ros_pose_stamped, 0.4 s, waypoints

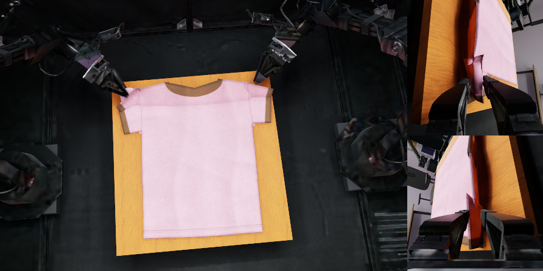R 202 -164 128, -59 69 -42, 56 -2 -83, 14. L 195 183 130, -56 -72 -42, -56 -4 83, 14. Camera -182 2 1051, 26 -2 -97, -8 -100 0
right_pose: {position: {x: 0.2022, y: -0.1638, z: 0.1282}, orientation: {x: -0.712, y: -0.451, z: 0.076, w: 0.533}}
right_gripper: {position: 0.0136}
left_pose: {position: {x: 0.1954, y: 0.1826, z: 0.1298}, orientation: {x: 0.720, y: -0.436, z: -0.065, w: 0.536}}
left_gripper: {position: 0.0136}

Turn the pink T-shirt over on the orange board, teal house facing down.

right_pose: {position: {x: 0.2032, y: -0.1633, z: 0.1243}, orientation: {x: -0.714, y: -0.451, z: 0.078, w: 0.530}}
right_gripper: {position: 0.0281}
left_pose: {position: {x: 0.1986, y: 0.1815, z: 0.1274}, orientation: {x: 0.722, y: -0.438, z: -0.064, w: 0.531}}
left_gripper: {position: 0.0280}
